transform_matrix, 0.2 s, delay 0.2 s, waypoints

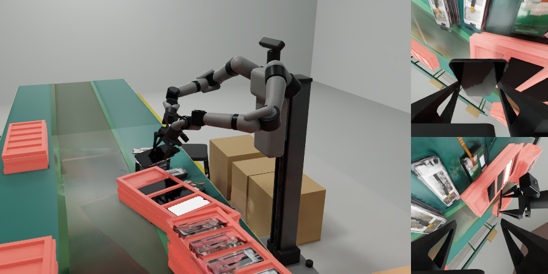R 467 -116 220, 33 69 -65, 0 68 73, 88. L 550 56 205, 49 -26 -83, -35 82 -46, 76. Camera 929 1630 860, -33 -88 -34, -94 35 0
right matrix: -0.944 -0.001 0.331 0.467 0.241 0.684 0.689 -0.116 -0.227 0.729 -0.645 0.220; gripper: 0.088
left matrix: -0.798 -0.348 0.492 0.550 -0.517 0.815 -0.261 0.056 -0.310 -0.462 -0.831 0.205; gripper: 0.076

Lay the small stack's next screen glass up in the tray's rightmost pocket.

right matrix: -0.942 -0.003 0.336 0.468 0.239 0.699 0.674 -0.119 -0.237 0.715 -0.657 0.220; gripper: 0.090
left matrix: -0.810 -0.335 0.482 0.590 -0.314 0.941 0.127 0.051 -0.496 -0.048 -0.867 0.192; gripper: 0.060
